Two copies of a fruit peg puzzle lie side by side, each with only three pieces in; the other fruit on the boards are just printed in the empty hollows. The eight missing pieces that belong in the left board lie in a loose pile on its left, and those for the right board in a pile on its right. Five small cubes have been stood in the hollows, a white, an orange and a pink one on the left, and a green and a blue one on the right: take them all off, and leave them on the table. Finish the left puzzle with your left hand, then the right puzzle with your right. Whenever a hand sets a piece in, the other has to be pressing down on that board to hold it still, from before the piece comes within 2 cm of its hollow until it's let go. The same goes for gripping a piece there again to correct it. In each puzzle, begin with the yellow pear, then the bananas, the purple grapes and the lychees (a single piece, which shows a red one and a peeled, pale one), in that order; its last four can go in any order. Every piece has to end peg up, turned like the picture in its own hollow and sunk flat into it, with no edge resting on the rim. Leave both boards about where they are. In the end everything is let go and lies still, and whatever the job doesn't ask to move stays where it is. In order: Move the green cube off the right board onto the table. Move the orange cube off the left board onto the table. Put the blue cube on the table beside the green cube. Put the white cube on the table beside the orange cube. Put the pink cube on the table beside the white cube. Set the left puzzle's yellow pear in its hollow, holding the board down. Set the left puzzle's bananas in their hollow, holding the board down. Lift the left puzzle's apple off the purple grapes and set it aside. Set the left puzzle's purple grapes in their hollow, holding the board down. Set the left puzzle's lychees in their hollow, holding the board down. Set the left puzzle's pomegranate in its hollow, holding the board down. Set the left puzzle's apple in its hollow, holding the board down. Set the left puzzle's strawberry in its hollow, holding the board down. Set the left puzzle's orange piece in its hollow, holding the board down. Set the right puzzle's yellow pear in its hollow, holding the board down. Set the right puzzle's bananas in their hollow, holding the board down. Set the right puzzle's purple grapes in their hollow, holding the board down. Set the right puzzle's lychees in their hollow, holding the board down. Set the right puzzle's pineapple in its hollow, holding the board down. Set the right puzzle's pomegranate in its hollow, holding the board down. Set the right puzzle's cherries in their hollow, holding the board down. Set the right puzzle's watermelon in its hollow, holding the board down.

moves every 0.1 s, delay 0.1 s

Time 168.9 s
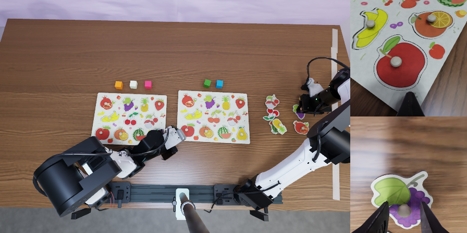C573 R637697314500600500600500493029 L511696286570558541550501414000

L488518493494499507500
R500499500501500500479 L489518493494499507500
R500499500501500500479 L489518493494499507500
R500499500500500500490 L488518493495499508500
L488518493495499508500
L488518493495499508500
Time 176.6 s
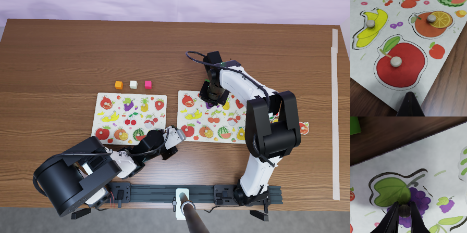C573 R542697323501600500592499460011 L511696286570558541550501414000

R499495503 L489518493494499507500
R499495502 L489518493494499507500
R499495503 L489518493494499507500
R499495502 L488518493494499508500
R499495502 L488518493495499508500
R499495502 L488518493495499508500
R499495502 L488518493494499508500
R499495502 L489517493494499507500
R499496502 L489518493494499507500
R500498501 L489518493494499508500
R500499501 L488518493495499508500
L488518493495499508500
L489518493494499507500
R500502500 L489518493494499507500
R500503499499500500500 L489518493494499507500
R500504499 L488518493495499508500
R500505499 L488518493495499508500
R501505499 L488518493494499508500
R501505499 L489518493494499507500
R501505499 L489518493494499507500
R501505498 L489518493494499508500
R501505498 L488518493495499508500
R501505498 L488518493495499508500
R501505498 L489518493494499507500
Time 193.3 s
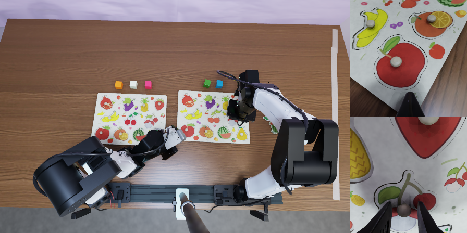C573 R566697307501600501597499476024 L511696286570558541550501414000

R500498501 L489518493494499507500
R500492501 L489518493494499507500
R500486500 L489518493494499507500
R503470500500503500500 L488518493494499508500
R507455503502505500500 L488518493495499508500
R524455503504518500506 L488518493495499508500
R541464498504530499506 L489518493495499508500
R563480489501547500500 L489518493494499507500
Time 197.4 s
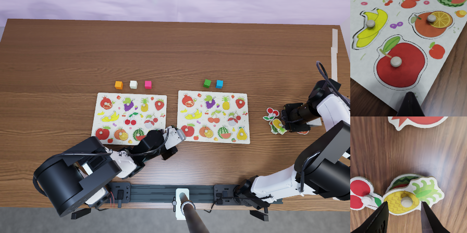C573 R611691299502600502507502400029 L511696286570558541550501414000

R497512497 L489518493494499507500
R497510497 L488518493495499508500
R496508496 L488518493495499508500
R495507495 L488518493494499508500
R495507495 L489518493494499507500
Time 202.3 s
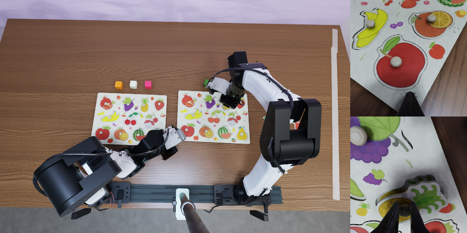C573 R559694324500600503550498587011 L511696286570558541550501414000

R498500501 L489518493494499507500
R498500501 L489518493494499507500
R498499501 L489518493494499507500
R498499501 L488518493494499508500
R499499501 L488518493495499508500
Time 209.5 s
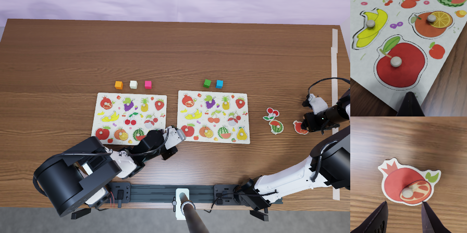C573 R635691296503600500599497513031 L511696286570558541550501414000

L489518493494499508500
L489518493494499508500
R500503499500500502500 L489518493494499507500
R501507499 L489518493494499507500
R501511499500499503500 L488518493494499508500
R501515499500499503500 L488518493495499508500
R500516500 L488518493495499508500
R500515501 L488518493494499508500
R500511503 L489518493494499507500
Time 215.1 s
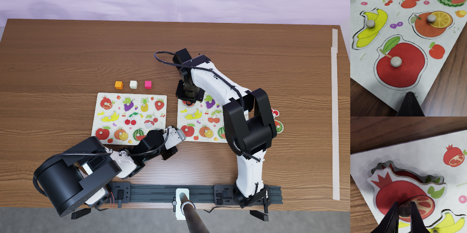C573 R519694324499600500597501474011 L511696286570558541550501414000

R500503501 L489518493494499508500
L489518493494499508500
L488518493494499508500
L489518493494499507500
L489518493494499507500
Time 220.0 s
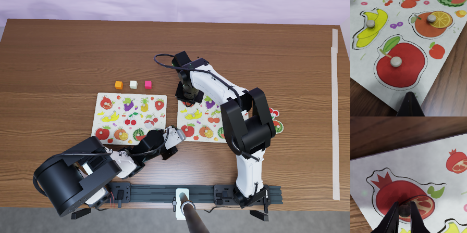C573 R519697324501600501596500473011 L511696286570558541550501414000

L489518493494499507500
R501500500499500499514 L488518493494499508500
R500500500499500499514 L488518493495499508500
R500500500499500500510 L488518493494499508500
L488518493494499508500
L489518493494499507500
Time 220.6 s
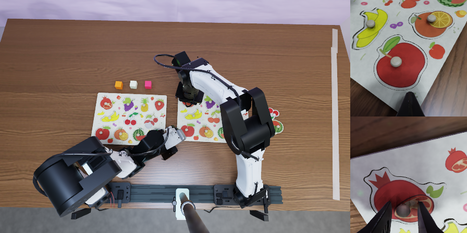C573 R520697324501600500596499473024 L511696286570558541550501414000

L489518493494499508500
R499493501 L488518493495499508500
R500487501 L488518493495499508500
R503472500501501500500 L489518493494499507500
R506459499501503500500 L489518493494499507500
R523459496501510500508 L489518493494499507500
R540461494502517501508 L488518493494499508500
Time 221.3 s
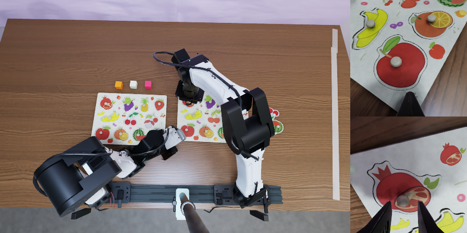C573 R520693324502600498596498472026 L511696286570558541550501414000

R565470490503529501500 L488518493495499508500
R581482484502537500500 L488518493495499508500
R586490482502543500500 L488518493494499508500
R585492487504546500500 L489518493494499507500
R583491490506548500500 L489518493494499507500
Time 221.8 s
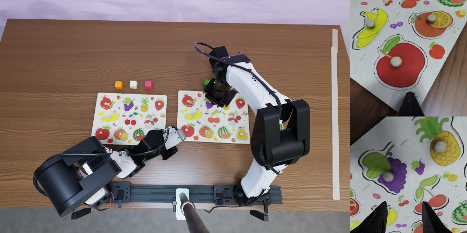C573 R548686318501600495577496436031 L511696286570558541550501414000

R583490491506549499500 L489518493494499508500
R583491490506549499500 L488518493494499508500
R583492489505549498500 L488518493495499508500
R581494487505548498500 L489518493494499508500
R579494487504547498500 L489518493494499507500
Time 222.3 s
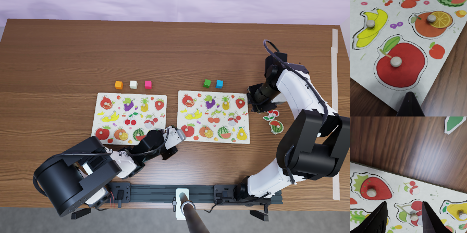C573 R583686313500600497521497402031 L511696286570558541550501414000

R565498491504539498500 L489518493494499507500
R553503496504532498500 L489518493494499507500
R531511499502520498500 L488518493495499508500
R515515502502511498500 L488518493495499508500
R506511504503505498500 L488518493494499508500
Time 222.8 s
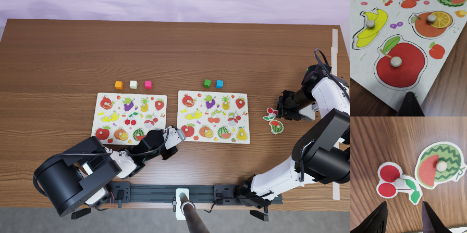C573 R606688308499600498476498403031 L511696286570558541550501414000

R504508503503503498500 L489518493494499507500
R502506500 L489518493494499507500
R500504500 L488518493494499508500
R499503499 L488518493494499508500
R499503498 L488518493494499508500
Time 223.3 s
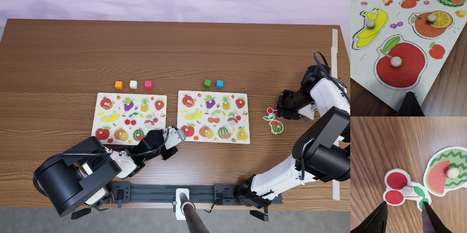C573 R607690310501600500474501403031 L511696286570558541550501414000

R500503497 L488518493494499508500
R499503497 L488518493495499508500
R499502498 L488518493495499508500
L488518493494499508500
L489518493494499507500
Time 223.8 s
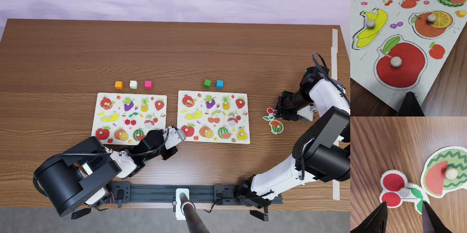C573 R607691309500600500473500404031 L511696286570558541550501414000

L489518493494499507500
L489518493494499508500
L488518493495499508500
R501498499 L488518493495499508500
R501498500 L489518493494499507500
L489518493494499507500
L489517493494499507500
R501498500 L489518493494499508500
R501498500 L488518493495499508500
L488518493495499508500
L489518493494499507500
L489517493494499507500
L489518493494499507500
L488518493494499508500
L488518493495499508500
L488518493495499508500
L488518493494499508500
L489518493494499507500
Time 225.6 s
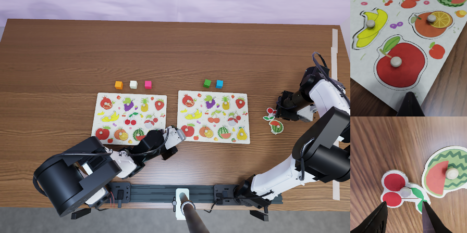C573 R607691310501600501473501404031 L511696286570558541550501414000

L489518493494499507500
R500504499 L489518493494499508500
R500508499 L488518493495499508500
R500512499 L488518493495499508500
R500515500 L489518493494499507500
R501515501 L489517493494499507500
R501516501 L489518493494499507500
R502515502 L489518493494499508500
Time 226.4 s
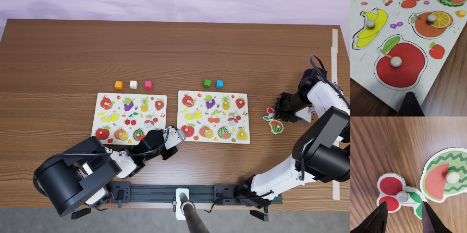C573 R607693309501600501473501404031 L511696286570558541550501414000

R501515502 L488518493495499508500
R501514501 L488518493495499508500
R500514500 L489518493494499508500
R500513499497500501500 L489518493494499507500
R499513498497500501500 L489518493494499507500
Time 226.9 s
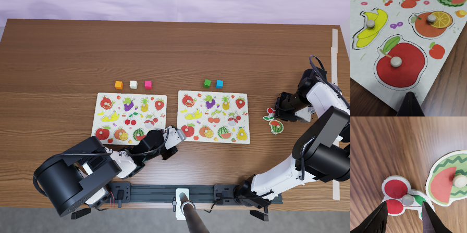C573 R607694310502600503473503404031 L511696286570558541550501414000

R500512498497500501500 L489517493494499507500
R500512498497500501500 L488518493494499508500
R499510498 L488518493495499508500
R500506500 L488518493495499508500
L488518493495499508500
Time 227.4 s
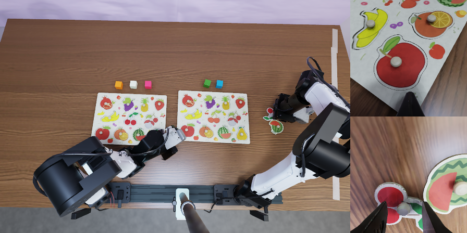C573 R607697309501600500473500404031 L511696286570558541550501414000

L489518493494499507500
L489518493494499507500
R500500500500500500476 L489517493494499507500
R500499500500500500476 L489518493494499508500
R500499500500500500488 L488518493495499508500
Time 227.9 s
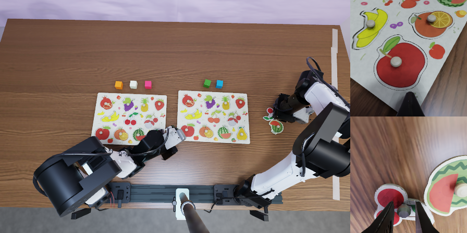C573 R607697309501600500473500404015 L511696286570558541550501414000

L488518493495499508500
L489518493494499508500
L489518493494499507500
R500494500 L489518493494499507500
R500488500 L489518493494499507500
R500472500 L489518493495499508500
R500456501 L488518493495499508500
R495456501501493500500 L488518493494499508500
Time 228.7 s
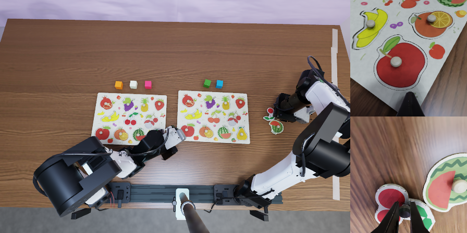C573 R607694310501600499473499404010 L511696286570558541550501414000

R489462498501486500500 L489518493494499507500
R477476495500469500500 L489518493494499507500
R467485495500454500500 L489518493494499508500
R459490496500441500500 L489518493495499508500
R455492495500433500500 L488518493495499508500
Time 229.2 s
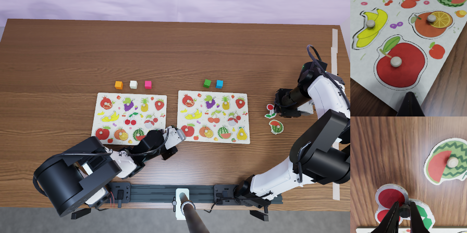C573 R602686310501600500501500400010 L511696286570558541550501414000

R456492496501429500500 L489518493494499507500
R457492497502426500500 L489518493494499507500
R458492498503425500500 L489517493494499507500
R458493499503424500500 L489518493494499508500
R457493500504424500500 L488518493495499508500
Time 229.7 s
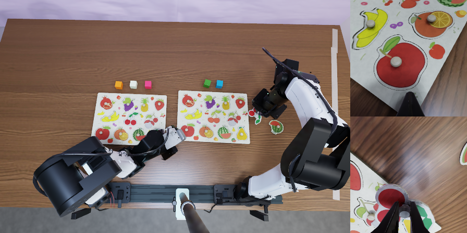C573 R585685308501600498577498437010 L511696286570558541550501414000

R457494501504423500500 L488518493495499508500
R458494501504423501500 L489518493494499507500
R458494501504423501500 L489518493494499507500
R457494500503423501500 L489518493494499507500
R456494500503423501500 L488518493494499508500
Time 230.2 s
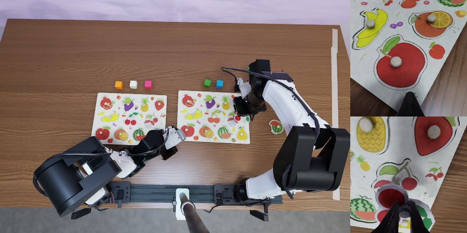C573 R568685308501600499597499525010 L511696286570558541550501414000

R456494499503422501500 L488518493495499508500
R457494499503423501500 L488518493495499508500
R459496499503426502500 L488518493494499508500
R460498500503429502500 L489518493494499507500
R468507501503443502500 L489518493494499507500
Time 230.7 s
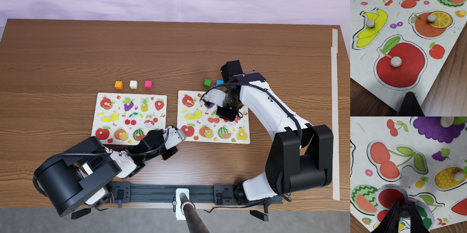C573 R550685308502600501529499596010 L511696286570558541550501414000

R475516502502455502500 L488518493494499508500
R485524501501472502500 L488518493494499508500
R492530498500483502500 L489518493495499508500
R495522499500491502500 L488518493495499508500
R495514501501495502500 L488518493494499508500
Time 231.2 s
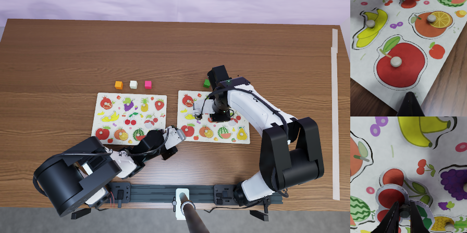C573 R545692309501600501494499600010 L511696286570558541550501414000

R494506502501497503500 L489518493494499507500
R495504499501497502500 L489517493494499507500
R495503496499497502500 L489518493494499508500
R496503495499498502500 L488518493494499508500
R496502495499498502500 L488518493494499508500
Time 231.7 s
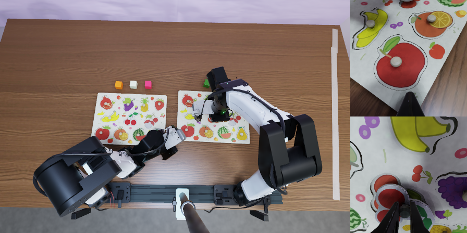C573 R545694310501600504492496600010 L511696286570558541550501414000

R496502495499498502500 L489517493495499507500
R496502496499498502500 L489518493494499508500
R496500497 L488518493494499508500
R496499499 L489518493494499507500
R497499499 L489518493494499508500
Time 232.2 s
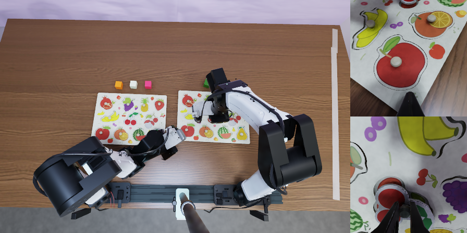C573 R544695309501600503490497599011 L511696286570558541550501414000

R498499500 L489518493495499508500
L488518493495499508500
L489518493494499507500
L489518493494499507500
L489518493494499507500
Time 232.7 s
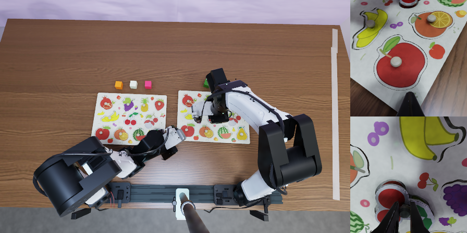C573 R543695309499600503489497599011 L511696286570558541550501414000

L489518493494499508500
R499500501 L488518493495499508500
L488518493495499508500
L489518493494499507500
L489518493494499507500
L489518493494499507500
L488518493494499508500
L488518493495499508500
L488518493495499508500
L488518493494499508500
R501502499499500500500 L489518493494499507500
R501504499498500499500 L489518493494499507500
R501505498 L489518493494499508500
R501506498 L488518493494499508500
R501505498 L488518493495499508500
R501505498 L489518493494499508500
R501505498 L489518493494499507500
R501505498 L489518493494499507500
R501505498 L489518493494499507500
R502504498 L488518493494499508500
R501502499 L488518493495499508500
L488518493495499508500
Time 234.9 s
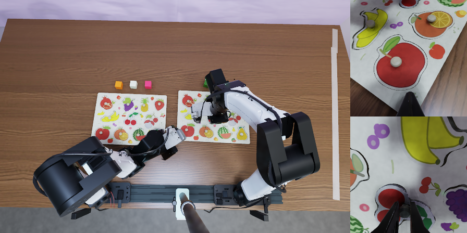C573 R543696309500600501489499599011 L511696286570558541550501414000

L488518493494499508500
R501501499499500500514 L489518493494499507500
R501501499499500500514 L489518493494499507500
R501500499499500500510 L489518493494499508500
L488518493495499508500
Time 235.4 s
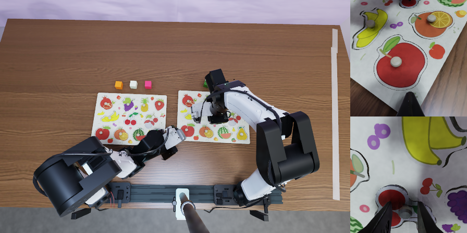C573 R543697309500600501489499599023 L511696286570558541550501414000

L488518493495499508500
L489518493494499507500
R501492500 L489517493494499507500
R500486500 L489518493494499507500
R504470500500501500500 L489518493494499508500
R507454502 L488518493495499508500
R527456500502506501508 L488518493495499508500
